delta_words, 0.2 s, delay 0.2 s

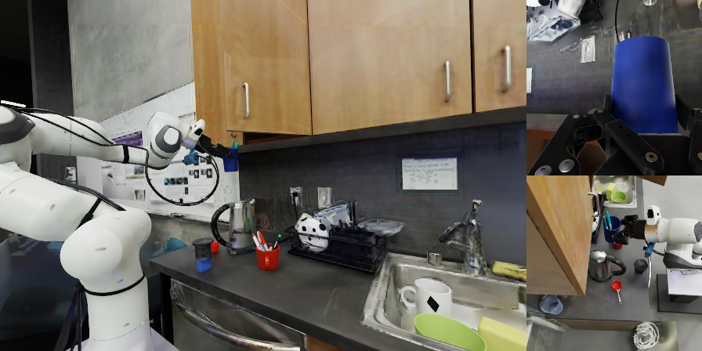R -150 -71 963, 74 43 52, -56 -2 83, 71. Camera 377, 0 2 100, 100 4 0

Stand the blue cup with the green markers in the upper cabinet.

R right 78 up 105 near 42 tipnear 2 ccw 2 tipleft 2 close 40
